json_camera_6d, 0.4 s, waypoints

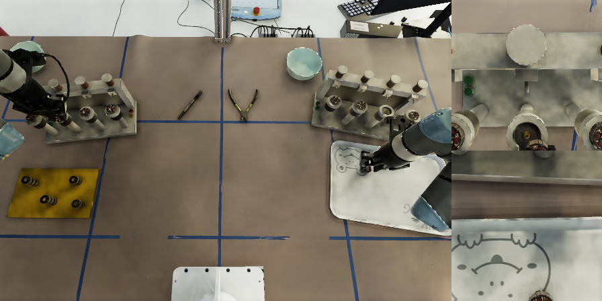R 469 54 802, 0 36 93, 98 17 -7, 39. L -501 -101 736, 0 36 93, 99 -11 5, 25. Camera 802, 0 -35 -93
{"right": {"position": [0.469, 0.054, 0.802], "rotation": [0.185, -0.919, 0.349, 0.983, 0.172, -0.068], "gripper": 0.039}, "left": {"position": [-0.501, -0.101, 0.736], "rotation": [-0.118, -0.928, 0.354, 0.993, -0.108, 0.046], "gripper": 0.025}}

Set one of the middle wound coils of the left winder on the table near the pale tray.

{"right": {"position": [0.464, 0.031, 0.764], "rotation": [0.189, -0.918, 0.348, 0.982, 0.175, -0.069], "gripper": 0.039}, "left": {"position": [-0.494, -0.103, 0.704], "rotation": [-0.118, -0.927, 0.356, 0.993, -0.108, 0.049], "gripper": 0.000}}
